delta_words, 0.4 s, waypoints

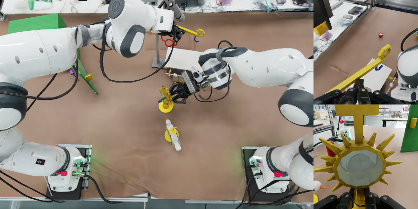R 33 938 346, -87 37 -33, -36 0 93, 17. L 89 671 551, 63 70 32, 43 2 -90, 0. Camera 1051, -2 95 32, 100 2 0

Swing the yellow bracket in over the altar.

R right 0 tipaway 0 close 17 L right 16 away 29 tipnear 1
